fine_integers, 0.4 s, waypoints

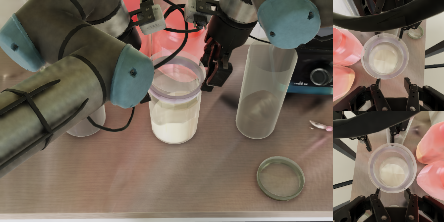R 616 -79 189, 0 26 -96, 100 0 0, 60. L 585 49 192, 5 -26 -96, -98 -18 0, 60. Camera 12 0 861, 61 0 -79, -1 -100 -1
61553,-7861,18918,-20822,-20721,-2753,6039,58487,4874,19224,22666,-18941,3094,5952

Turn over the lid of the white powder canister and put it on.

62240,-7613,19091,-20772,-20710,-2851,6002,59045,4524,19378,22538,-18942,3139,5964
